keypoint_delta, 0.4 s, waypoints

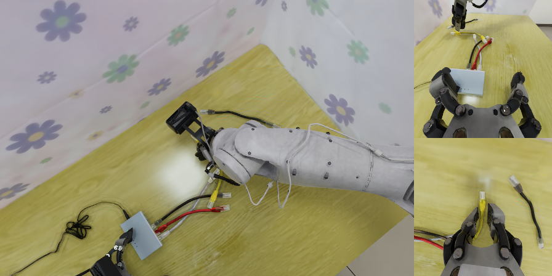R -13 729 188, -34 89 31, 67 0 74, 19. L -129 708 -75, 73 23 64, 66 -1 -75, 120. Camera 758, -1 96 26, 100 1 0

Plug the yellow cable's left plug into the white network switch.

R500513498496500497502500504 L501511492502509491498513500
